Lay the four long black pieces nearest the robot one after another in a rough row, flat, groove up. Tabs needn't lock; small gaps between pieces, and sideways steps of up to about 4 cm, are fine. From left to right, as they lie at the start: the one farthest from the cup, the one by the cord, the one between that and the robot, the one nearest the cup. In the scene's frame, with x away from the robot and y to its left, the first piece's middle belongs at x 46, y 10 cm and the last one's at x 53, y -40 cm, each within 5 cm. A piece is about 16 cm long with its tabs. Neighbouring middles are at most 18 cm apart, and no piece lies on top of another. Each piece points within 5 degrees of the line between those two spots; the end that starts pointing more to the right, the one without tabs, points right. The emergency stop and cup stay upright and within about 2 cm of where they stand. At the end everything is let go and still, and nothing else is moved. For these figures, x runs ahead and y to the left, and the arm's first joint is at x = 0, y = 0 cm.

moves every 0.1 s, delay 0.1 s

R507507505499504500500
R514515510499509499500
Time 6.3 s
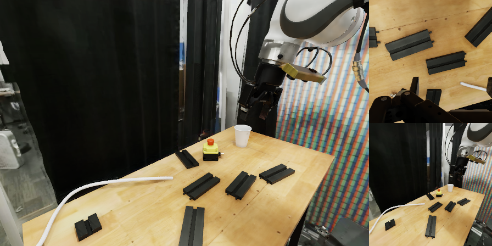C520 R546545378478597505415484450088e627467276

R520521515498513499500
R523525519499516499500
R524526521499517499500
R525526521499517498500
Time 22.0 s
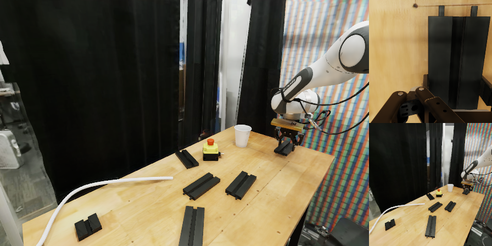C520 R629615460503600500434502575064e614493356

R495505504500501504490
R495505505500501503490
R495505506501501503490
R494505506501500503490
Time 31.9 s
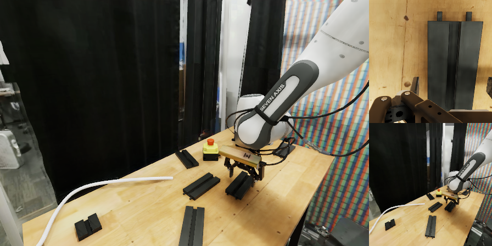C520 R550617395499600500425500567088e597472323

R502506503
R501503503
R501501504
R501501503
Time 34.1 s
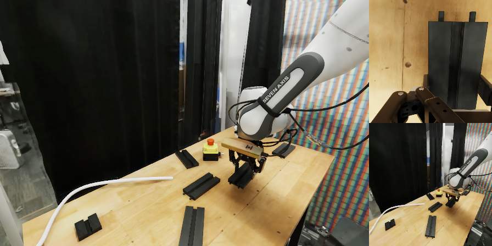C520 R554610400500600502428499569064e599470320

R530490520498500501490
R529493520
R527494520497500501490
R525495521497500501490
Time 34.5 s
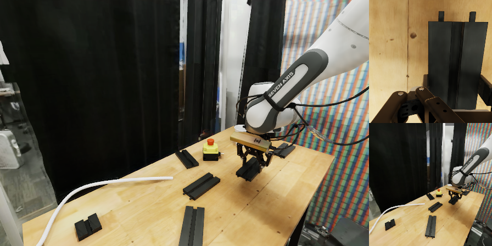C520 R564607407501600502430499571064e602470321

R524496522497500501490
R524498523497500501490
R524498523497500501490
R524499523497500502490
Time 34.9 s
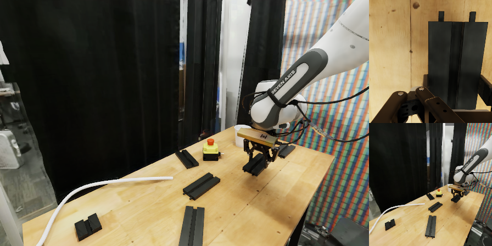C520 R573607413502600502431499573064e603471323

R524499524497501502490
R523498524497501502490
R522498524497501503490
R521499524497500503490
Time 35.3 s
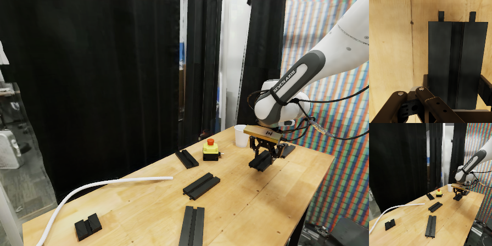C520 R582607420503600503434500575064e604472326

R522500524497500503490
R522503523497500503490
R521506523497499503490
R512505516497499503490
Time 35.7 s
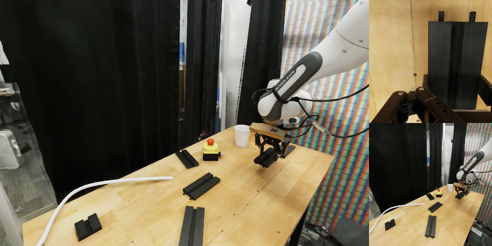C520 R591607427503600503436500576064e605474330

R507510513497498503490
R503513510497498503490
R502515510497498504490
R501511508498498504490
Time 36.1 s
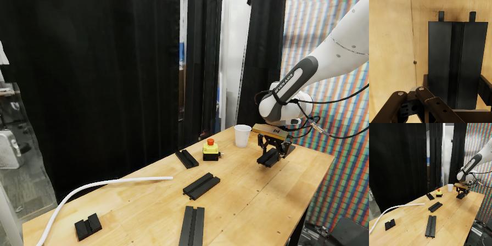C520 R595611430503600501436501577064e605476335

R499510507498498504490
R497509506499498504490
R495509505500498504490
R494509505500498504490
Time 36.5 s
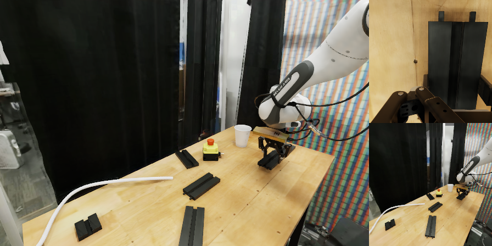C520 R597614431503600500436502577064e604478338

R494509505500498504490
R494509505500498504490
R493508505500498504490
R493505505500498504490
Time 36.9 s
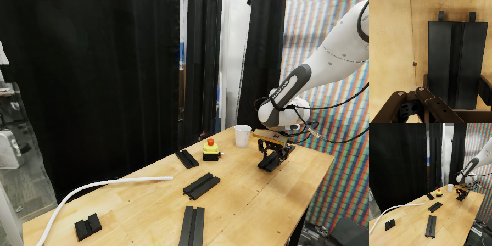C520 R597617431503600500436503577064e604479339

R493502505500498504490
R493502505500498504490
R493502504500498504490
R494501504500498503490
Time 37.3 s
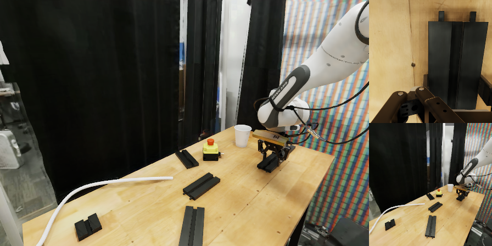C520 R597618431503600500435502576064e603479340

R495501503500499503490
R495501503500499503490
R495501503500499503490
R495501502500499503490
R495501502500499503490
R495501502500499503490
R495501502500499503490
R495501502500498503490
R496500502
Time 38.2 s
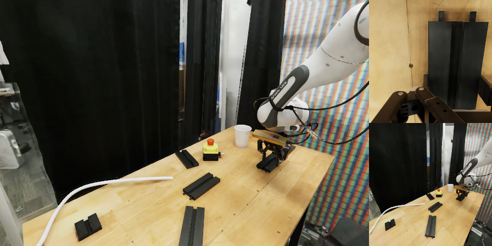C520 R596618432501600500435501576064e603480340

R498500501
R498500501
R498500501
R498500501500500501524
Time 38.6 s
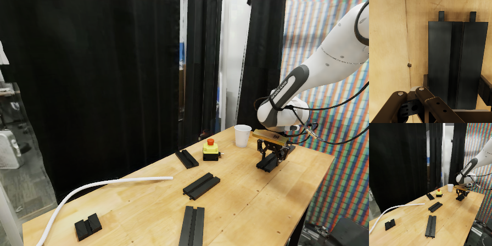C520 R596618432500600500435501576064e604480340

R498500500500500501524
R496484499500500501524
R494468499500500501517
R486463494500500500508
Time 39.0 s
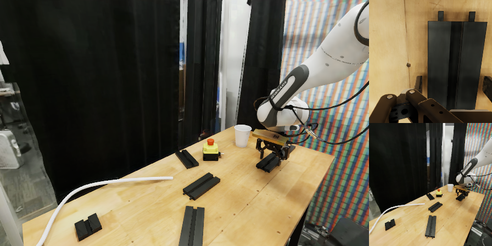C520 R595618433500600500435500576084e604480340

R478462487
R470469480
R465478475
R465487472
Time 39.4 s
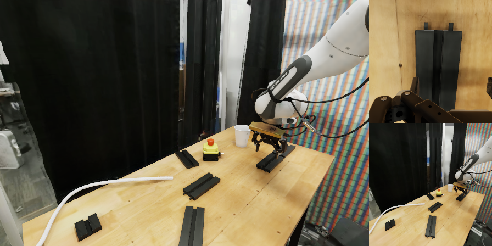C520 R589609433498600502434498575088e603477336

R467492471498501498500
R469494471498501498500
R471494472498501498500
R471493472499501498500
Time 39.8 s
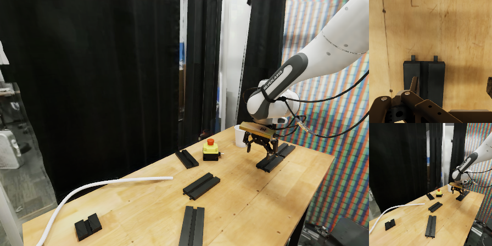C520 R577608429498600501433498575088e601476333

R471493473499502497500
R471493473499502497500
R471493473499502497500
R471493473
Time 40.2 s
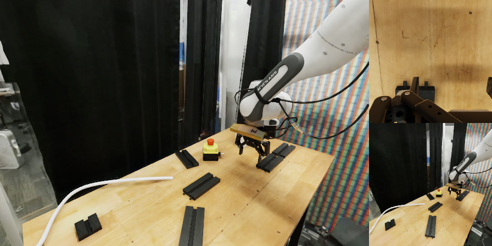C520 R566608424498600500433498575088e598476332

R472493474
R472493474
R472493474
R472493475
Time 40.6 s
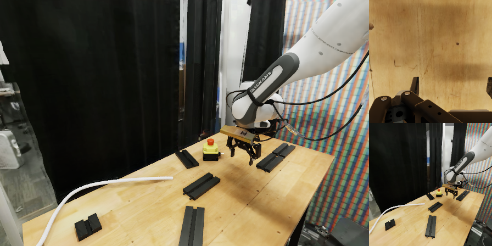C520 R555608419498600500433498575088e596475330

R472493475
R472493476
R472493478
R471493479
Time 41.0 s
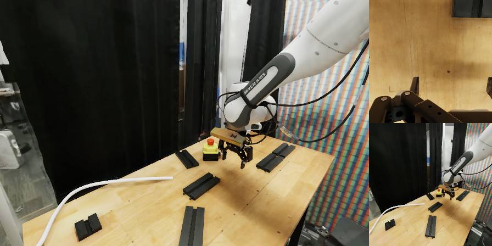C520 R544608414498600500433499575088e593475329

R471493480500501497500
R470493481500501497500
R470494482500501497500
R470496483500501497500
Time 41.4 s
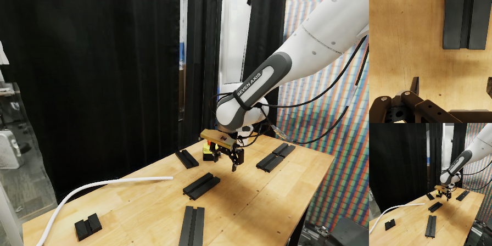C520 R534607408497600500433498574088e591476327

R470497484500501496500
R469499484499502496500
R469500484499502496500
R479500489499502496500
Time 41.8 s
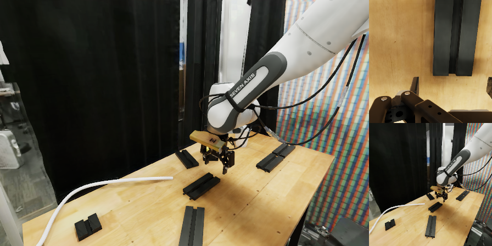C520 R523607404497600500433497574088e588476327

R482501490500502496500
R485502492500502496500
R485502492500501496500
R489501493500501496500
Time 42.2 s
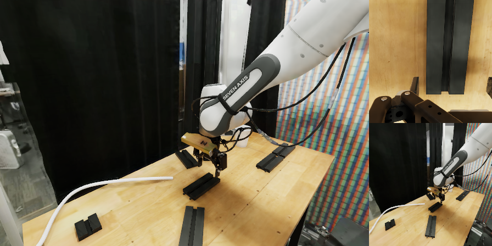C520 R516608401497600500433498574088e585478327

R491502494500501496500
R494503495500502496500
R495504495500502496500
R495505495500502496500
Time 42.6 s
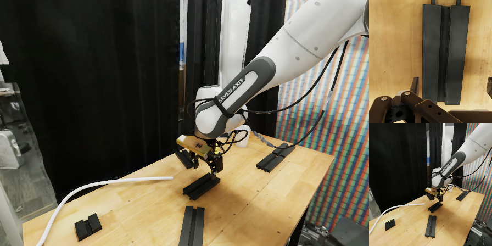C520 R513609399497600500433498574088e583479328

R495505495500501497500
R495504496500501497500
R495503497500501497500
R497502498500502497500
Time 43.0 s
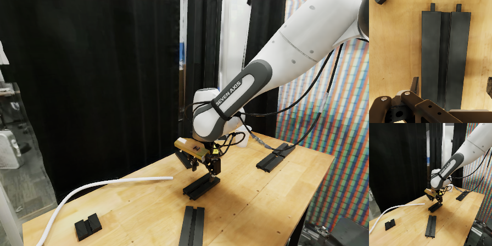C520 R511611398498600499433499574088e581480328

R498500498501502497500
R500499498501502497500
R501498498501501497500
R501498499501501497500
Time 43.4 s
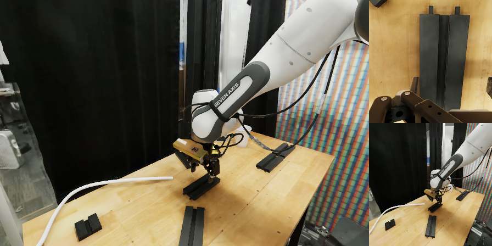C520 R510612398498600499433499574088e581480329

R501498499501501497500
R501498499501501497500
R502498499501501497500
R502498499501501497500
R502498498
R502498498
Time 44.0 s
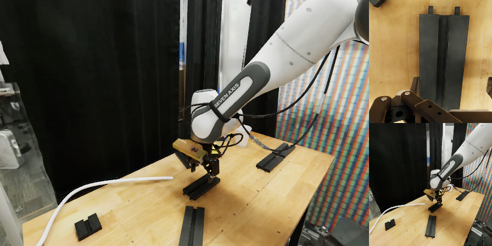C520 R510612398498600500433499574088e580480329

R502498499
R502498499
R504500494
R505503488
R505509488
R506514490
R505519493
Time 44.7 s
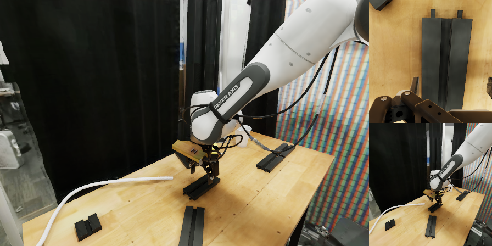C520 R510613397499600499433500574088e580481329

R505522497
R504516498
R504510498
R504503498
